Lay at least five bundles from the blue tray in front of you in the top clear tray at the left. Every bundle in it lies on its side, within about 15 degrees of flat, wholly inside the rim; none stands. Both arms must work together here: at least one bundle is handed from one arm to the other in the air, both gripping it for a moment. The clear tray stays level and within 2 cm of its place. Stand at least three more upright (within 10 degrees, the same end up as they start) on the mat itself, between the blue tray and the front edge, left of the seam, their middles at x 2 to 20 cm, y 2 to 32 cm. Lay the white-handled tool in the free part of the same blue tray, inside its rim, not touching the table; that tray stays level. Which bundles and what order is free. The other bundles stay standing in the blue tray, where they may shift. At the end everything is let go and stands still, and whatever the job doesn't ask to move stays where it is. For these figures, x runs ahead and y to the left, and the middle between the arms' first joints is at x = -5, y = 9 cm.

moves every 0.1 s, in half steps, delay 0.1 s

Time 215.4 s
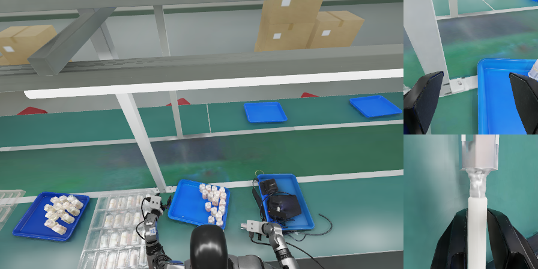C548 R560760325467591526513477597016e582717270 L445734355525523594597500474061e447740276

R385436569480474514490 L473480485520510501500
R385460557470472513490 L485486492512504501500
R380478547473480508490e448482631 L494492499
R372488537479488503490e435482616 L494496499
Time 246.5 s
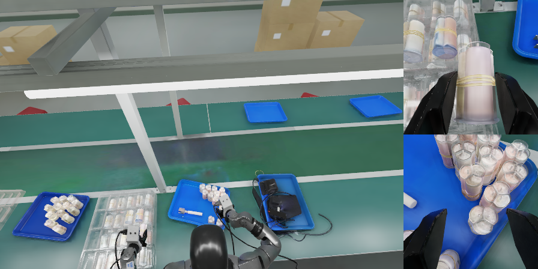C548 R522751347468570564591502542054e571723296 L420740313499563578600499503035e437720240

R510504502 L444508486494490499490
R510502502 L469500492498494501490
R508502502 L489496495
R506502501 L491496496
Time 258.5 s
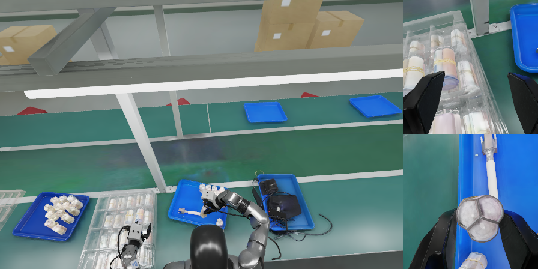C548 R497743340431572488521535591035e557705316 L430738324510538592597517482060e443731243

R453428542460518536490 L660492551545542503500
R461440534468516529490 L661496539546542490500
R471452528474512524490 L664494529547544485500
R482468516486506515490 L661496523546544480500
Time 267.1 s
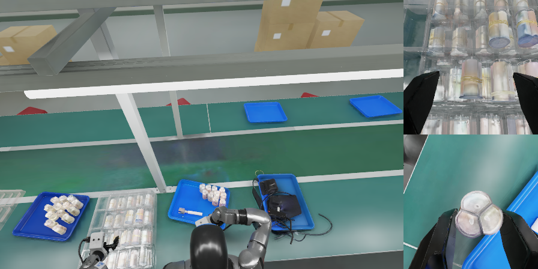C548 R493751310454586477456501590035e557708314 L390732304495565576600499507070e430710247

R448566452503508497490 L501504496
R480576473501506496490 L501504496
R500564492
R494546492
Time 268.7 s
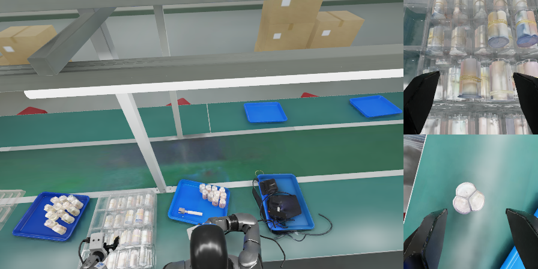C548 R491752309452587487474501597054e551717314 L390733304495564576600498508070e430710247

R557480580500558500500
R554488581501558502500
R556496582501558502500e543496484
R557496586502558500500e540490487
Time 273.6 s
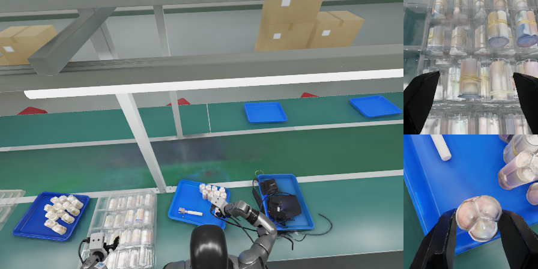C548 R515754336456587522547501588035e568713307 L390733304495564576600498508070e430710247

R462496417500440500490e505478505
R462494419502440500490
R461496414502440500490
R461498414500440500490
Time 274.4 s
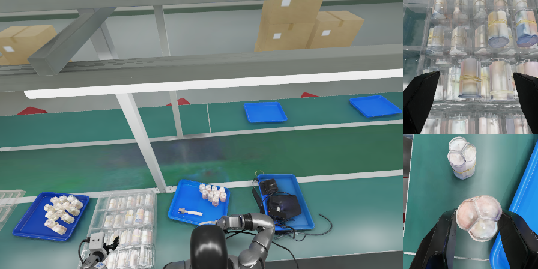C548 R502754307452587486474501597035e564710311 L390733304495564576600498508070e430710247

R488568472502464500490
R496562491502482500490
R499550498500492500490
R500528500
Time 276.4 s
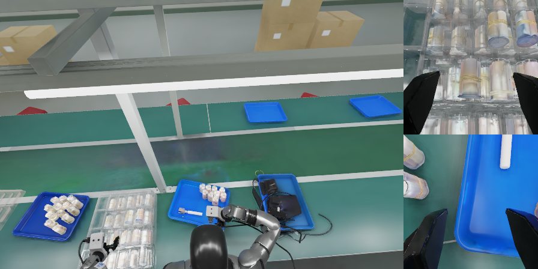C548 R512751332452587508517501599053e568706309 L390733304495564576600498508070e430710247

R543496605501562502500
R544496607502562500500
R549494611504564499500
R548494608504562501500
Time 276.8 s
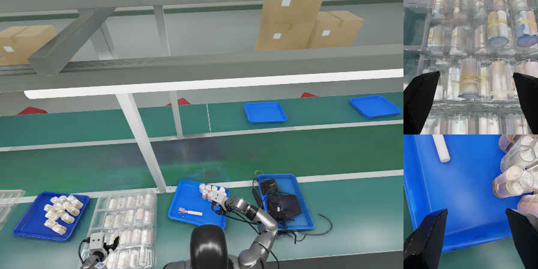C548 R519753349458588523551502586053e566709310 L390733304495564576600498508070e430710247

R546492606504560501500
R540492588504550501500
R534492570502540500500
R521492542504522501500
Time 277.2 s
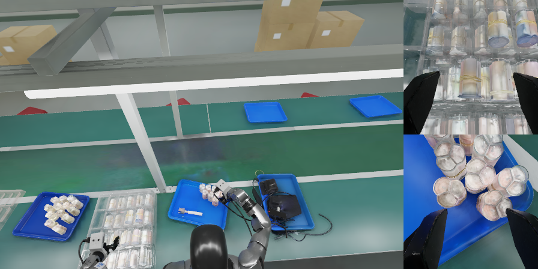C548 R526753363467588535575502567053e561709313 L390733304495564576600498508070e430710247

R508488525504510501500
R502488511
R500488508
R498488508
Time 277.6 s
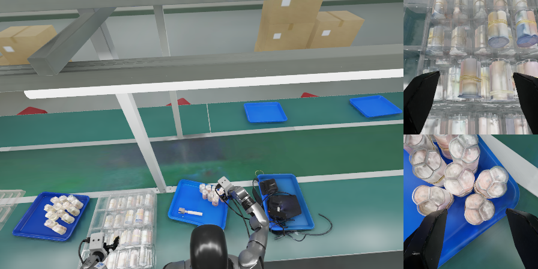C548 R527754365469588536577501563053e559709314 L390733304495564576600498508070e430710247

R498488508
R498488508
R501492506
R501496502
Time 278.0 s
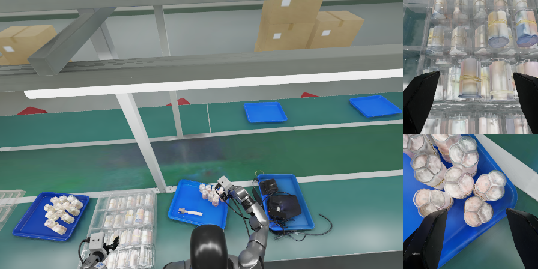C548 R527752366469587538577501563053e559708314 L390733304495564576600498508070e430710247

hold
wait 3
R500510500500500500492
R502522500500500500492
R502538500500500500495
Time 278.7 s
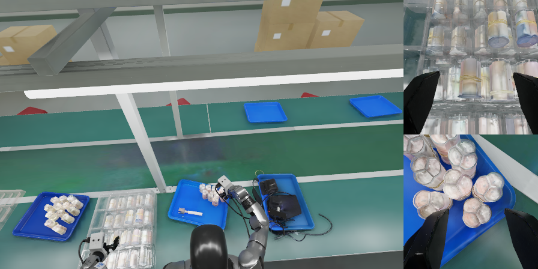C548 R527753366468587539578500563047e559709314 L390733304495564576600498508070e430710247

R502550499
R500552500
R500550500
R500540498
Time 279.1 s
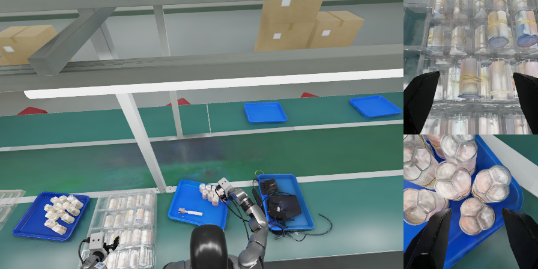C548 R527760366468587538578501563046e559712313 L390733304495564576600498508070e430710247

R500530498
R500518498499500498474
R501514496499500498474
R501512496498500500486
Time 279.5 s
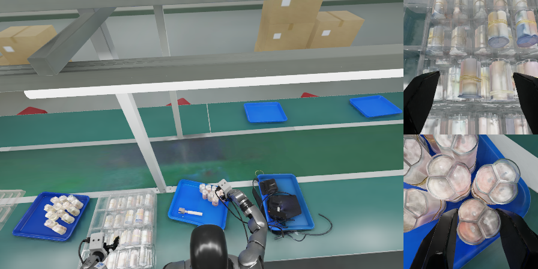C548 R527763367468586539578501563033e558713313 L390733304495564576600498508070e430710247

R501510494498500500488
R500480492498498500487
R499448487498496500487
R490446448498474500490
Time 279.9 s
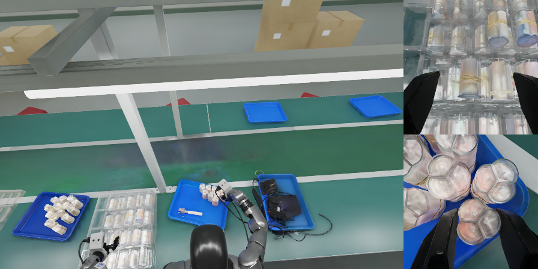C548 R528760366469587539577500563033e560712312 L390733304495564576600498508070e430710247

R476460414498452500490
R462480386498436501490
R458492377496432501490
R460498375496432501490
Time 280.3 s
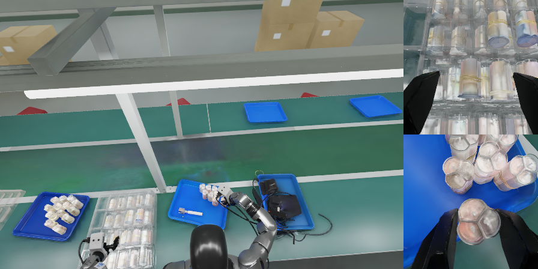C548 R525754351459587528555499584033e568709308 L390733304495564576600498508070e430710247

R462496378497432503490
R466498377498432501490
R468498379500432502490
R468500379500432502490e514500483
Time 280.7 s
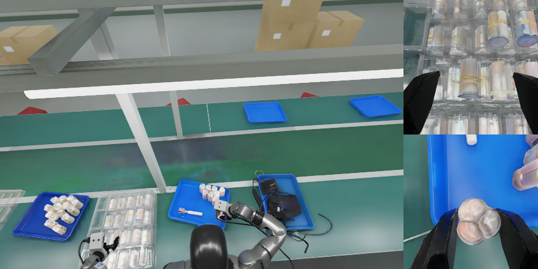C548 R519752330451587508517500599033e574706303 L390733304495564576600498508070e430710247

R472500378498434501490e509502488
R476510385498436500490
R479520392498436500490
R484550422498446500490
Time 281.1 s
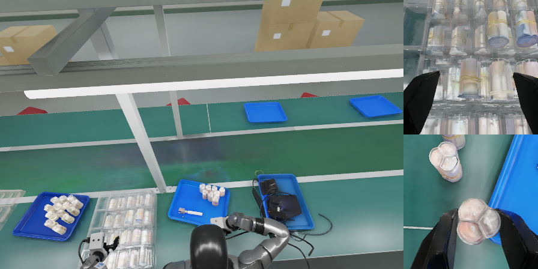C548 R514753311451586489478500597033e575707302 L390733304495564576600498508070e430710247

R487574450498456500490
R495574476498476500490
R503560486499490498490
R504534491
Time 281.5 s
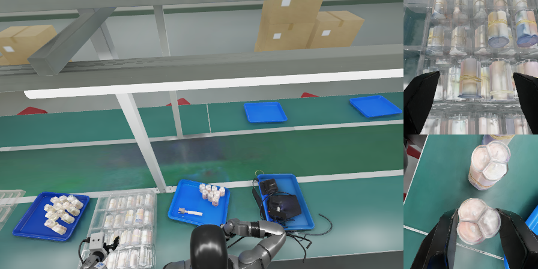C548 R512763306454586480460499592033e574710302 L390733304495564576600498508070e430710247

R502518490
R500510492
R502510490
R502508490496500499514
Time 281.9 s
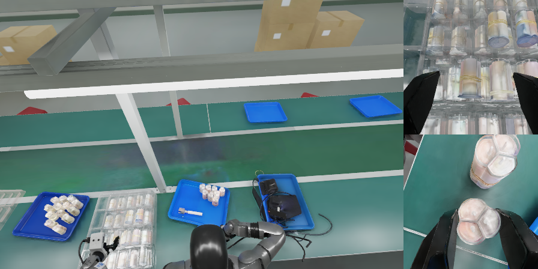C548 R512764305454586480459499591033e574711302 L390733304495564576600498508070e430710247

R502508490496500499514
R502480490494500499510
R501450494
R514414501498500500524
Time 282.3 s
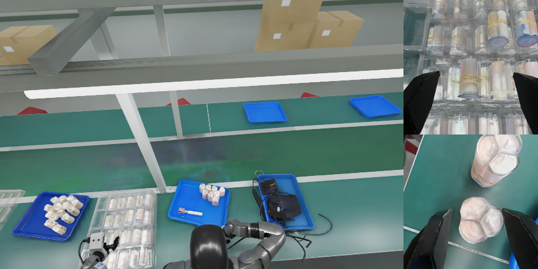C548 R513761306454587480459499591046e575708301 L390733304495564576600498508070e430710247

R529396507498500500524
R536410511498500501513
R533430510
R516462504497498505500
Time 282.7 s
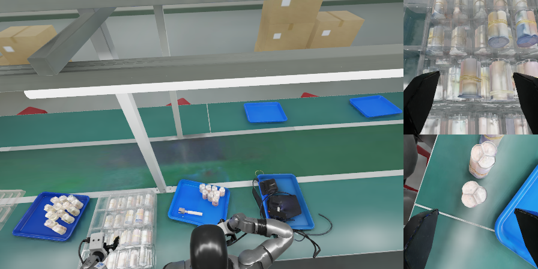C548 R519746308455587481460500592069e578699300 L390733304495564576600498508070e430710247

R503480503
R498494500
hold
hold
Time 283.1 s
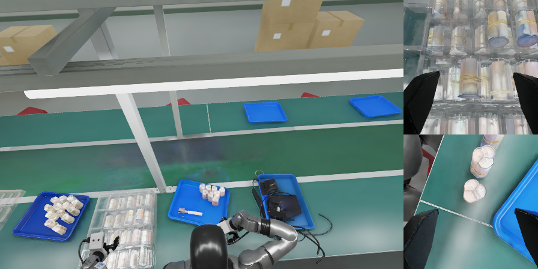C548 R519744308454586480458499591069e580697298 L390733304495564576600498508070e430710247

hold
hold
hold
hold
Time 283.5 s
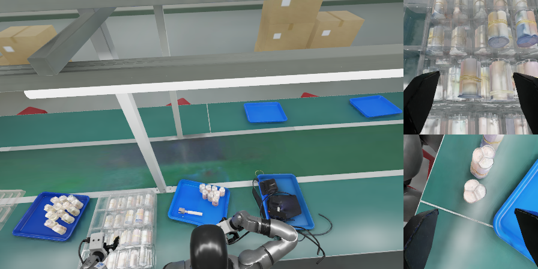C548 R520744308454586480459499591069e580697297 L390733304495564576600498508070e430710247

hold
hold
hold
hold
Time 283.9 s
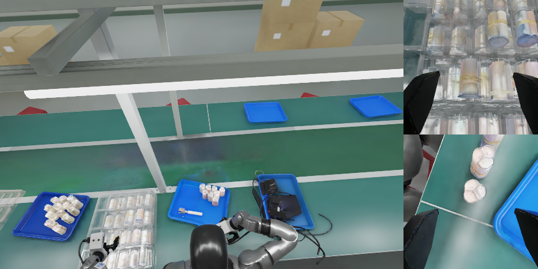C548 R520744308454586480459500591069e580697297 L390733304495564576600498508070e430710247

hold
hold
hold
hold
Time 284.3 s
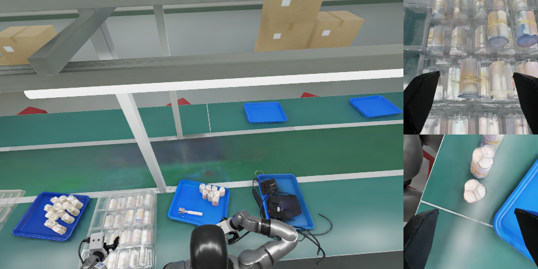C548 R520744308454586480459500591069e580697297 L390733304495564576600498508070e430710247

done
